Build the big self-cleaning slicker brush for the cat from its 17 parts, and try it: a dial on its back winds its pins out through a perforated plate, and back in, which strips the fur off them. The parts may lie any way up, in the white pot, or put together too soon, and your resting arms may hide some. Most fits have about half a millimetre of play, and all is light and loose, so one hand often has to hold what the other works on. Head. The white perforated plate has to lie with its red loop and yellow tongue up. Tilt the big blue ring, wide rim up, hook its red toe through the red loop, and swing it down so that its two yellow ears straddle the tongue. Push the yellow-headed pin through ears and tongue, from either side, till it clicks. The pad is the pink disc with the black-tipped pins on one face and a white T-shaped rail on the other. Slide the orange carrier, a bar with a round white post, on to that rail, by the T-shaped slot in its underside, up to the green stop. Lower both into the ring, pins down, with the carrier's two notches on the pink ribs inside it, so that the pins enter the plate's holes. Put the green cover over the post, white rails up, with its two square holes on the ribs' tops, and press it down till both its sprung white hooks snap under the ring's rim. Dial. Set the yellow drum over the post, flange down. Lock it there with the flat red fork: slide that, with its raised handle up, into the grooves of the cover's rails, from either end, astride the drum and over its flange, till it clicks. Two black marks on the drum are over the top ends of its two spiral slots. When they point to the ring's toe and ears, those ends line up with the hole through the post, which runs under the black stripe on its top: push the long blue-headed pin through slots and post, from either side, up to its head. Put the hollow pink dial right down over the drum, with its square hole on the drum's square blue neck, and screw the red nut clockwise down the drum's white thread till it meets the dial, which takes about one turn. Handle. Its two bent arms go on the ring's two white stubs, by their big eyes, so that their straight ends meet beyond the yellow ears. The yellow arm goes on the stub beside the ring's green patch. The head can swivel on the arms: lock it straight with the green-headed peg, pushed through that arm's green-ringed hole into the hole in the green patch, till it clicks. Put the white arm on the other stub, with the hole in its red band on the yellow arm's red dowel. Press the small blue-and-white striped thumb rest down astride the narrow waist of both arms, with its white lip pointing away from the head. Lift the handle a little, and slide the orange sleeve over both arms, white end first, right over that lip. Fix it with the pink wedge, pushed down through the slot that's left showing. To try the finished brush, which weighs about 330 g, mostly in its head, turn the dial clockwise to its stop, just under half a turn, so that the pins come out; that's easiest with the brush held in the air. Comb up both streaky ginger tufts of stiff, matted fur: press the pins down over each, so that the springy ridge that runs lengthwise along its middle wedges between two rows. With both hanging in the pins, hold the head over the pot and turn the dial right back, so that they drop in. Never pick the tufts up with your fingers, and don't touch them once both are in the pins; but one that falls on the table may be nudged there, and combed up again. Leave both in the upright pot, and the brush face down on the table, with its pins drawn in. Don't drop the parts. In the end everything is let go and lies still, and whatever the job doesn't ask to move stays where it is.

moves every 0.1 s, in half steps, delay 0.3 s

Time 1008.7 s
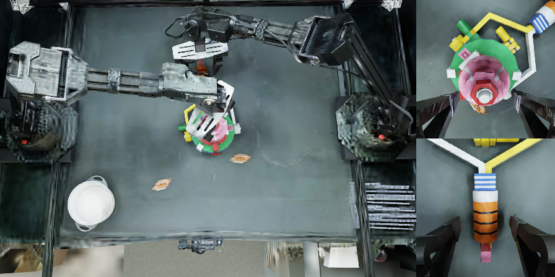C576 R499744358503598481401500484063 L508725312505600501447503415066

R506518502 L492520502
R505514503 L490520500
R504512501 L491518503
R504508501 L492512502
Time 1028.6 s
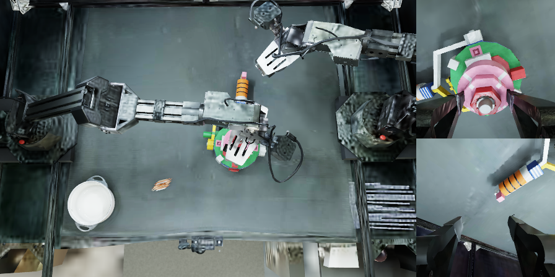C576 R543711353477594525423498436060 L522723301496600500541502591051

R499520502 L499490494
R502520501 L498490492
R499520502 L500494493
R499520502 L500498493
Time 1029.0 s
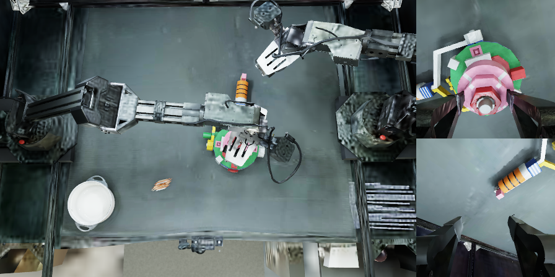C576 R543711353477594525423498436060 L522724301496600500541502591051

R502520501 L497504493
R499520502 L497508493
R499518502 L497510493
R501520503 L497514493
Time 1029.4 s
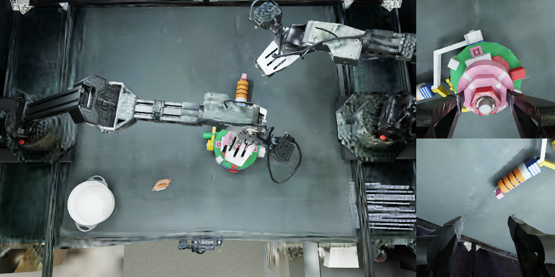C576 R543711353477594525423498436060 L522725301497600500541502591051

R499520502 L497516493
R499520502 L497522493
R499520502 L500500500500500500490
R500520500 L500500500
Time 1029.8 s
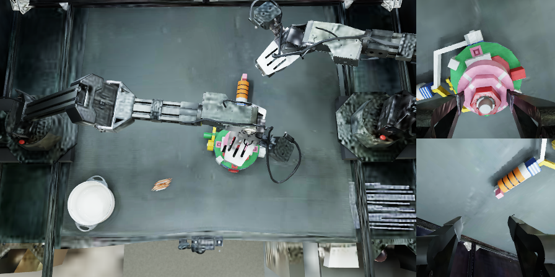C576 R543711353477594525423498436060 L522725301498600499541501591051

R502520501
R499520502
R499520502
R499520502 L501494498
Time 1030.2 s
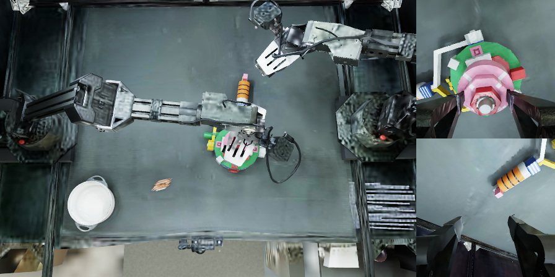C576 R543711353477594525423498436060 L522725301498600499541501591051

R499520502 L501482498
R502520501 L499476497
R500518500 L499468497
R502514501 L495466497
R499510502 L492462494
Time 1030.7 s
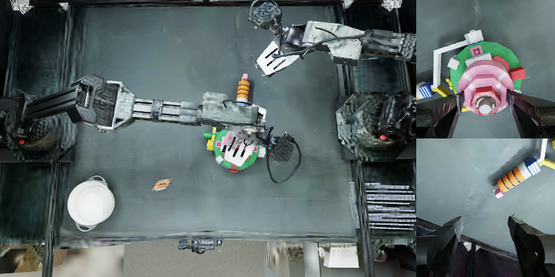C576 R542712353477594525423499436060 L522724301497600500541501591051

R500510500 L487460491
R500510500 L481454489
R502512501 L479446485500502493490
R500510500 L477446484500502493490
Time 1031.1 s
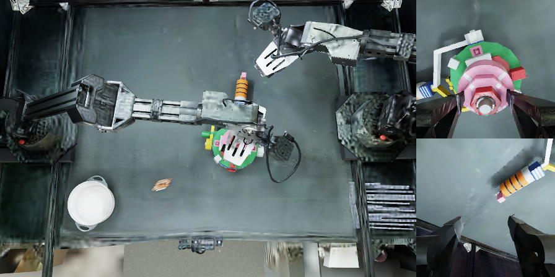C576 R542712353478594525423499436060 L521722301496600500541502591051

R500510500 L483456486499500494490
R500510500 L490468490
R500512500 L495474497
R500510500 L497474498
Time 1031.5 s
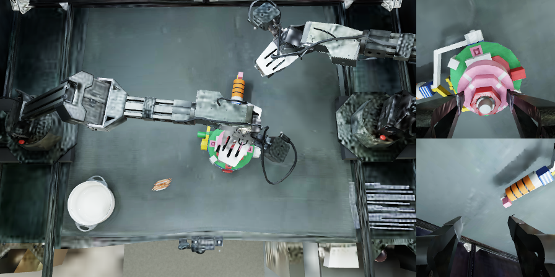C576 R542712353478594525423499436060 L517718299496600500542502591051

R500506500 L497472498
R500506500 L497472498
R500506500 L497472498
R500504500 L497472498
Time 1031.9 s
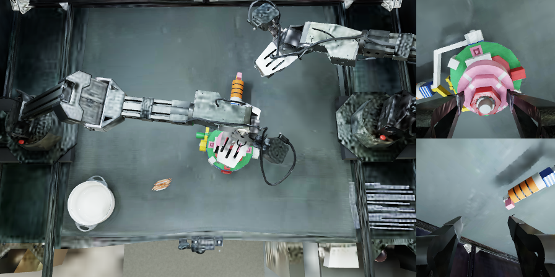C576 R542712353478594525423499436060 L517718299496600500542502591051

R500506500 L497472498
R500506500 L498478496
R500506500 L497484498
R500506500 L497484498
R501506503 L497484498
R500504500 L498484496
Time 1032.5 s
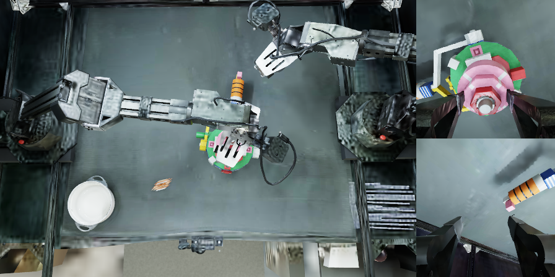C576 R542713353478594525423499436060 L517717299497600500541502591051

R500502500 L499482497
L499482497
L499482497
L499482497
L499482497
L499484497
L498486496
L499488497
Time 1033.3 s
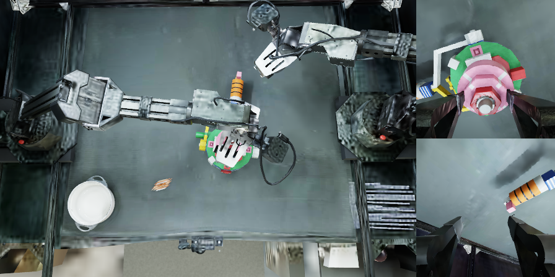C576 R542713353479595525423500436060 L517716299497600500541502591051

L499488497
L499488497
L499488497
L484488489499498497490
L470490480499494497490
L452490467501490498490
L441492459501488498490
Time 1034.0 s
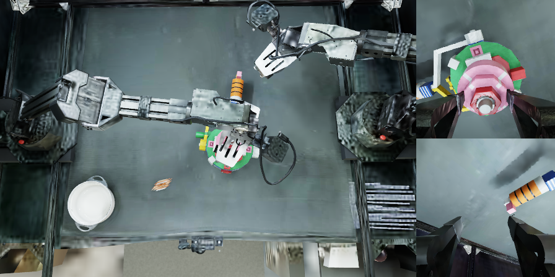C576 R542713353479595525423500436060 L516716299497600500541502591051

L431494455501486498490
L429494456501486498490
L451496473500490500490
L449500472500490500490
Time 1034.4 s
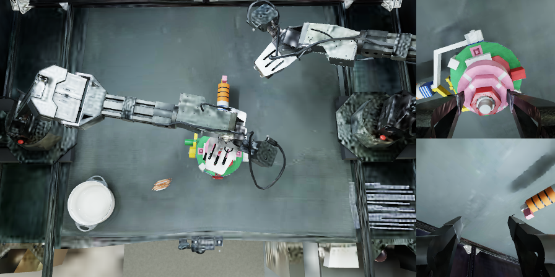C576 R542713353479595525423500436060 L507715293497600499533501594051

L440502471502486501490
L451500476502490501490
L448500466500492500490
L439504465502488501490
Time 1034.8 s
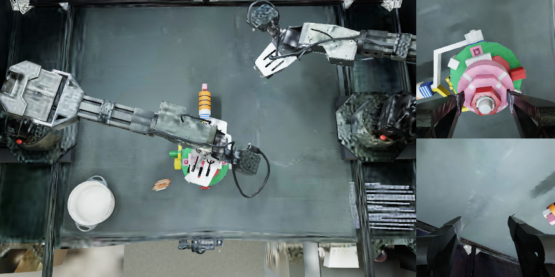C576 R542713353479595525423500436060 L498715288497600499524501597051

L451504476502492501490
L447504471502492501490
L440506468502488501490
L451506476502490501490
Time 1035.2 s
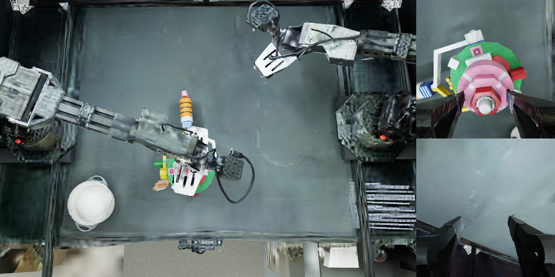C576 R542713353479595525423500436060 L489714282497600499518501598051

L453508473502492501490
L454512478501492503490
L460512480501492503490
L464512482501494503490
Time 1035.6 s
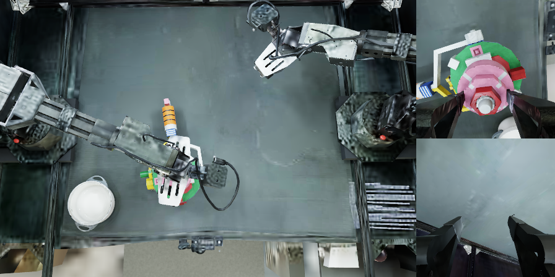C576 R542713353479595525423500436060 L481714277498600499511501599051

L469514486503494502490
L470516487
L478514492
L483512496501498503490
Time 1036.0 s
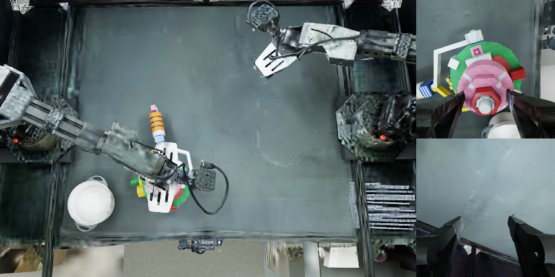C576 R542713353479595525423500436060 L475715273498600498506502600051

L485514497
L483514496503498502490
L485514494
L485512494503498502490
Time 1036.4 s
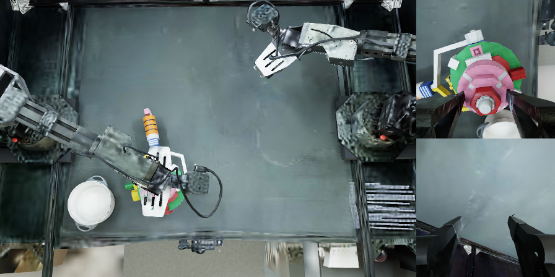C576 R542713353479595525423500436060 L472715272498600498504502600051

L483514496
L487514498
L490512500
L494512501
